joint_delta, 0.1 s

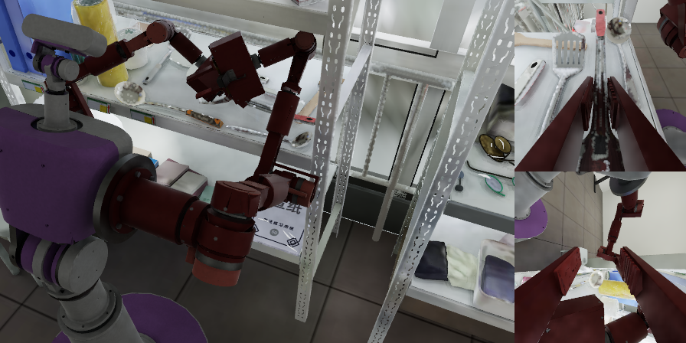R joints -19 90 91 -85 98 129 -126, 480 -87 190, -52 78 -34, 0 40 92, 43. L joints -8 98 -35 -65 -82 68 28, 627 -152 62, 1 -80 -61, -100 -1 0, 14. Base. Head 0 46. Camera -345 -619 867, 64 28 -71, 40 -92 0

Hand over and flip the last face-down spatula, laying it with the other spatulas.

R500500500500500500500501 L503500491487506500464486 E500500
